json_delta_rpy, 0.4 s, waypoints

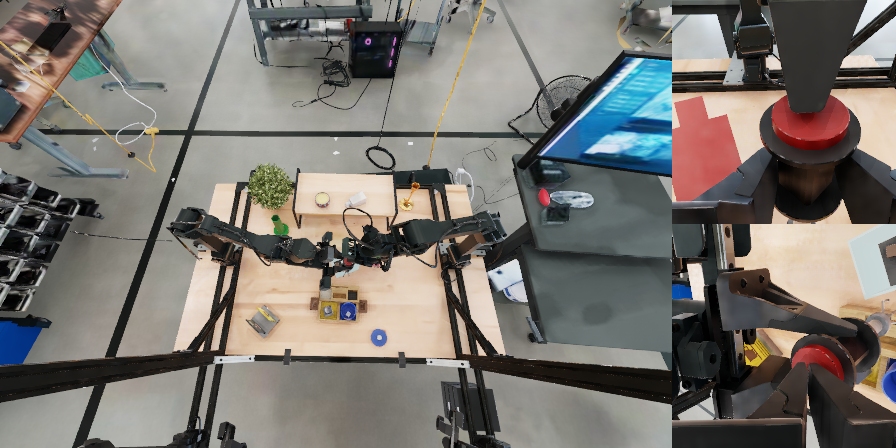R -76 -29 283, 2 63 -77, -2 -77 -63, 0. L -77 -21 242, -1 -93 -36, -100 1 1, 25. Camera -302 11 1037, 42 1 -91, 1 -100 0

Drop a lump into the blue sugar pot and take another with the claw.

{"right": {"position": {"x": 7.8, "y": 0.6, "z": 1.6}, "rotation": {"roll": -0.1, "pitch": -0.4, "yaw": 0.3}}, "left": {"position": {"x": 7.2, "y": 0.8, "z": 4.1}, "rotation": {"roll": -0.6, "pitch": -0.7, "yaw": -0.3}, "grip": 0.14}}
